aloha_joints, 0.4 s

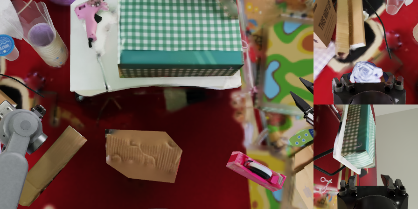R joints -58 13 -9 83 -27 25 27, 517 -383 354, 80 54 -24, 26 4 96, 61. L joints 48 -69 -16 -71 -79 27 -63, 495 374 77, 26 30 -92, 74 -68 -1, 77. Camera 298 -9 1055, 25 -3 -97, -1 -100 3
[0.830, -1.209, -0.275, -1.232, -1.387, 0.466, -1.098, 0.80, -1.010, 0.235, -0.157, 1.446, -0.463, 0.444, 0.465, 0.63]

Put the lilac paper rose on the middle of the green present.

[0.849, -1.082, -0.256, -1.614, -1.624, 0.636, -1.356, 0.39, -1.010, 0.235, -0.157, 1.446, -0.463, 0.444, 0.465, 0.62]
